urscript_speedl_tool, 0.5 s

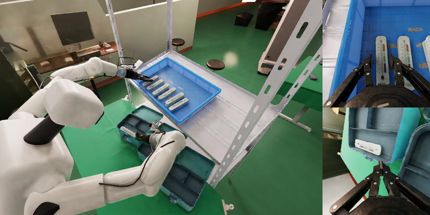R -163 905 585, -52 71 48, 69 68 -25, 0. L -90 733 1010, 64 58 51, 63 -1 -78, 44. Camera 1047, 0 72 69, 100 0 0

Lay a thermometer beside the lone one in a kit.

speedl(in_tool([0.000, 0.000, 0.000, 0.00, 0.00, 0.00]), a=5) # right
rq_move(255) # right
speedl(in_tool([-0.002, 0.000, 0.002, 0.00, 0.00, 0.00]), a=5) # left
rq_move(203) # left
